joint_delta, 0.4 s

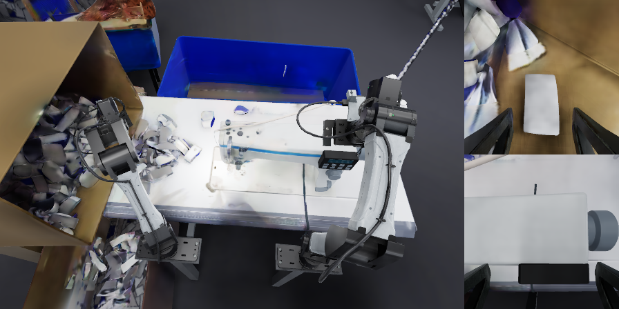R joints -12 76 98 -84 -6 -12, 274 -273 312, 48 0 -88, 1 -100 1, 98. L joints 32 127 82 5 -2 -2, 489 541 47, 63 44 -64, 57 -82 0, 58. Camera -170 8 905, 52 4 -85, 7 -100 0

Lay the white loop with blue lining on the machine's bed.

L429379443473500500507
